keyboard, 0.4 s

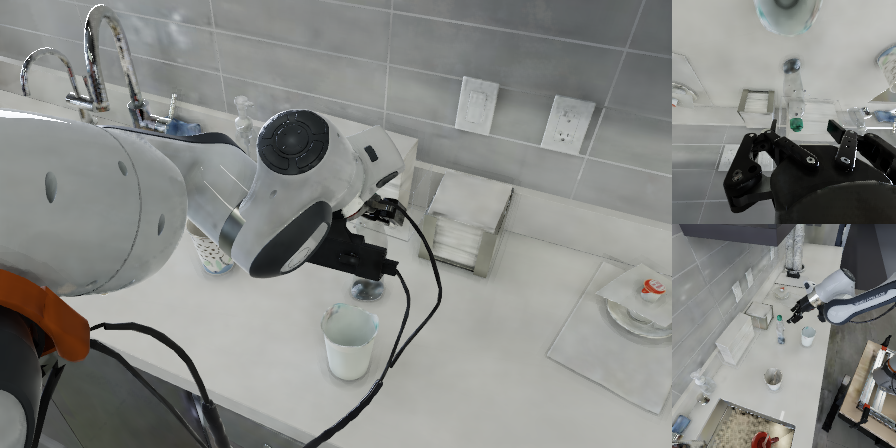R 39 544 643, 23 76 60, -93 0 36, 88. Camera 950, 0 66 75, 100 0 0

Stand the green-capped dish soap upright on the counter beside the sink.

> d9 f25 w20
